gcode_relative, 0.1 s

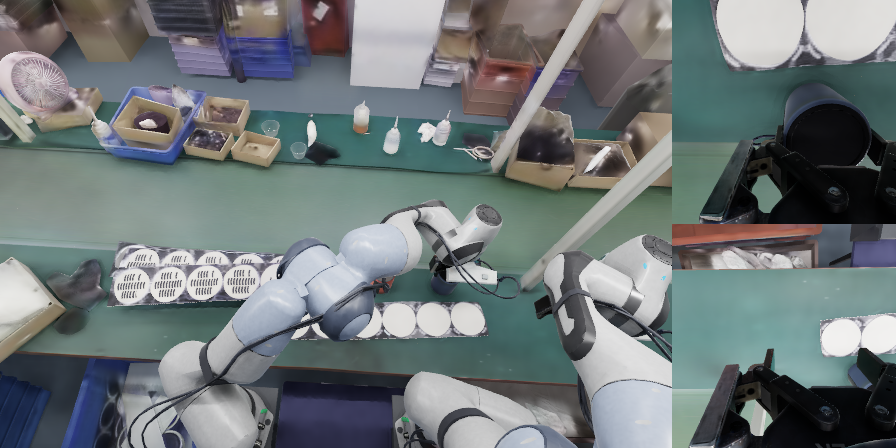R 239 -540 260, 0 0 -100, 0 100 0, 88. L 432 -347 73, 0 0 -100, -1 100 0, 79. Camera -90 22 1123, 55 0 -83, 5 -100 3

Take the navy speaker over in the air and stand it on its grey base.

T2 G91 G1 X0.0 Y0.0 Z0.0 A0.0 B0.0 C0.0 S38.8
